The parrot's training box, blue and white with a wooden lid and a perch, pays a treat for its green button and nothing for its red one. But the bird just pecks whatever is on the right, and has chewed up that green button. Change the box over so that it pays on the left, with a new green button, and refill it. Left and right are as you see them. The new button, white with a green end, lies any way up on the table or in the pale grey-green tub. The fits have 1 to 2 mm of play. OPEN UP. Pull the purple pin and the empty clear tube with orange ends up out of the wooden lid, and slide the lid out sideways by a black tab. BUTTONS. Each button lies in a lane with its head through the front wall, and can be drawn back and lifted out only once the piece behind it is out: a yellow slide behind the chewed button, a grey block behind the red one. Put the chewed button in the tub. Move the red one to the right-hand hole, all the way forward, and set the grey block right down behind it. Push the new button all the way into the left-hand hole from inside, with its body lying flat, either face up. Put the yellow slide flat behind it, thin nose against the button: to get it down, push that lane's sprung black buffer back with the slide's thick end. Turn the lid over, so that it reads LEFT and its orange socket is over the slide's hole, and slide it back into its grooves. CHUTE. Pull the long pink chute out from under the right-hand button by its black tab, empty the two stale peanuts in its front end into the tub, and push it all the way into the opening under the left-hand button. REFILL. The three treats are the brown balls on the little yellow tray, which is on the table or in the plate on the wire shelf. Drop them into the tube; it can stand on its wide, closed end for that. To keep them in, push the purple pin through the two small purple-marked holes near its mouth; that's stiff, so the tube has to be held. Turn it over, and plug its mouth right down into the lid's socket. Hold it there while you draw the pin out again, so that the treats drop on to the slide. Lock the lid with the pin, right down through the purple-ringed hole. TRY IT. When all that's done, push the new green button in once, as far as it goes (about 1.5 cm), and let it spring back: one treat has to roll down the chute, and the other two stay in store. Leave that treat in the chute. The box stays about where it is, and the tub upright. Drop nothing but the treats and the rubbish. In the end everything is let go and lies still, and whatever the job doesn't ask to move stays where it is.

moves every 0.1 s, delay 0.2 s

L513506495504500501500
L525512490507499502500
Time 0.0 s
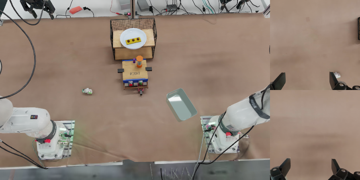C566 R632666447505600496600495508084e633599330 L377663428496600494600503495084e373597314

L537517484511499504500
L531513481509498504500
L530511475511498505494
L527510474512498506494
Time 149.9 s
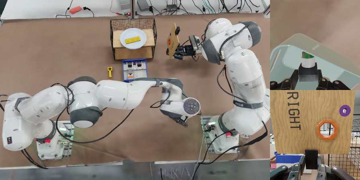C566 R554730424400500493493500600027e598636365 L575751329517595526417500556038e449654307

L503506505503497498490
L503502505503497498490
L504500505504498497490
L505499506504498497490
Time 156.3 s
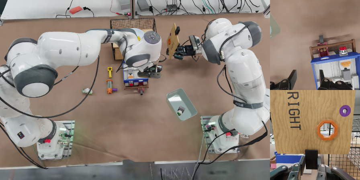C566 R554730424400500493493500600026e598636365 L520719375504600506400503508045e415613322

L463499517496489501500
L462500517497491501500
L460502517498492501500
L456504520498492501500
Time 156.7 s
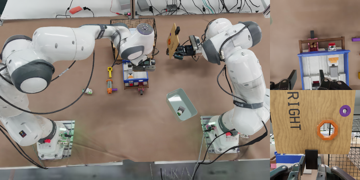C566 R554730424400500493493500600026e598636365 L510719383501600502400501498045e411612325

L463502516498494501500
L463509517499495500500
L465516516500497500500
L466521515
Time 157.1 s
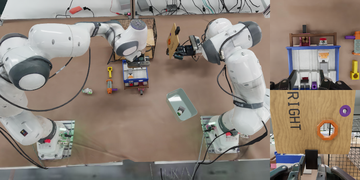C566 R554730424400500493493500600026e598636365 L501721388499600500400499492045e409611326

L472518512
L480519509
L487518505501498498500
L491518504501498498500
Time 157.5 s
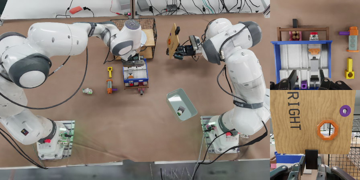C566 R554730424400500493493500600026e598636365 L494727392498600499400498492045e407611328

L493518504501498498500
L494518505501498498500
L495517506501498498500
L495516506501498498500
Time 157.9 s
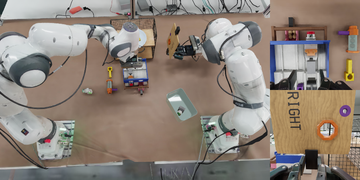C566 R554730424400500493493500600026e598636365 L492730392498600498400498492045e407611328

L495515506502498498500
L495515506
L495513506
L495510506
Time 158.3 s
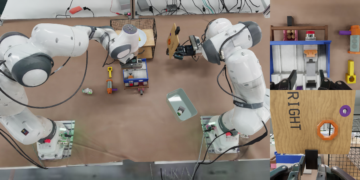C566 R554730424400500493493500600026e598636365 L492734392498600498400498491045e408612329

L495507506
L495505506
L495505506
L495504505
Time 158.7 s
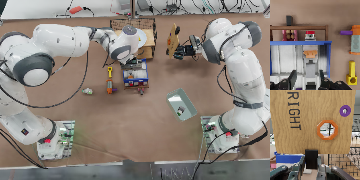C566 R554730424400500493493500600026e598636365 L492735392499600498400499491045e408613330

L496503503
hold
hold
L500498499
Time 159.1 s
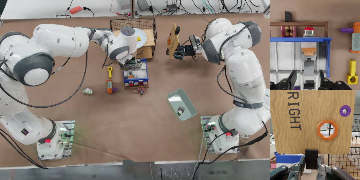C566 R554730424400500493493500600026e598636365 L490737394500600500401500490045e408613330

L500498499
L500498499
L500498499
L499498500
L499498500
L499498500
L499498500
L499504500
L499511500
L499511500
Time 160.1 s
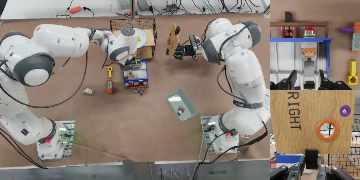C566 R554730424400500493493500600026e598636365 L490737394500600500401500490045e408613330

L500516501
L501518501
L502519502
L503518503
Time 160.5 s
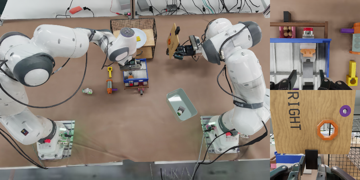C566 R554730424400500493493500600026e598636365 L490738393500600500401500490045e408613330

L503518503
L504518504
L504519504500501500500
L504519504
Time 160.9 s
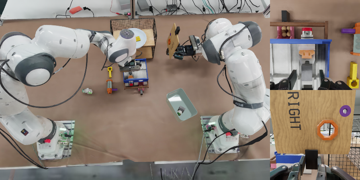C566 R554730424400500493493500600026e598636365 L489741393500600500401500489045e409613330

L503518504
L503515504
L503512504
L503510503
